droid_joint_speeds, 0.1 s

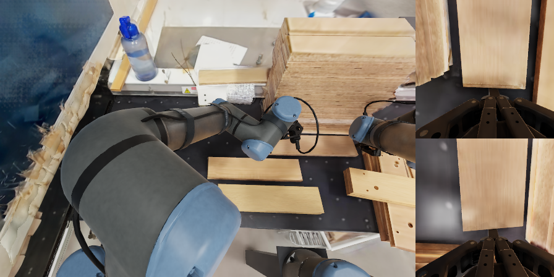R joints -111 -109 -119 -34 96 -112, 462 -596 28, 16 4 -99, 99 1 16, 0. L joints -128 -123 -96 -42 94 51, 459 -202 25, 15 -4 -99, -99 -2 -15, 0. Camera 78 4 742, 48 4 -87, 5 -100 -1

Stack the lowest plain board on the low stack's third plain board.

[0.00, 0.04, 0.00, -0.04, 0.00, 0.00, 1.00, 0.00, 0.02, 0.01, -0.03, 0.00, 0.00, 1.00]
